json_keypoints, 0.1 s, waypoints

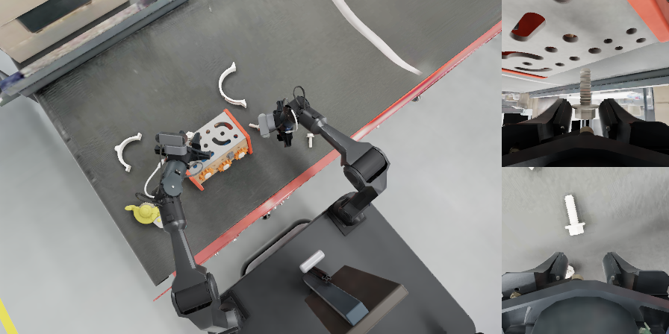R 382 -276 74, 16 4 -99, -86 50 -12, 40. L 508 7 223, 60 -64 -49, 72 69 -2, 28. Camera 165 47 1021, 18 -15 -97, -64 -77 1
{"right": {"points": [363.4, -280.2, 192.4, 408.3, -290.9, 77.6, 356.7, -260.8, 70.4]}, "left": {"points": [436.1, 83.3, 282.0, 525.0, 23.6, 222.8, 490.1, -9.9, 223.9]}}

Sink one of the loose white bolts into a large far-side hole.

{"right": {"points": [368.2, -290.3, 180.4, 408.9, -305.8, 64.5, 353.3, -280.9, 57.8]}, "left": {"points": [436.4, 86.8, 284.3, 517.8, 19.4, 226.4, 503.7, 5.3, 226.5]}}
